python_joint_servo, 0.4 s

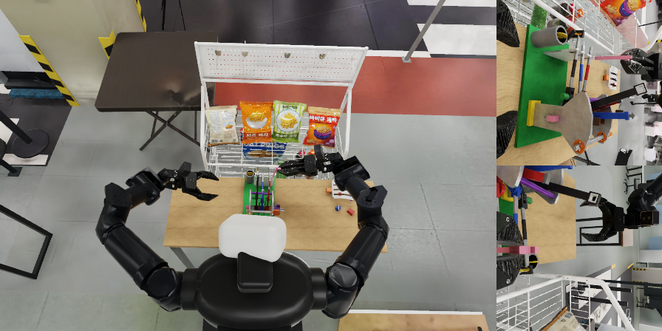R joints 108 -140 -75 -49 -74 -26 67, 547 -133 181, 4 94 -35, 100 -5 0, 10. L joints 92 130 46 -73 73 -29 -49, 475 141 138, 5 -88 -47, -100 -5 0, 80. Camera -112 20 1347, 50 -1 -86, 0 -100 1
right.servo_j([1.886, -2.436, -1.303, -0.850, -1.288, -0.454, 1.178])
right.gripper.move(0.010)
left.servo_j([1.597, 2.270, 0.799, -1.281, 1.276, -0.513, -0.855])
left.gripper.move(0.080)

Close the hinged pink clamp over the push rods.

right.servo_j([1.602, -2.390, -1.172, -1.204, -1.105, -0.082, 0.933])
right.gripper.move(0.000)
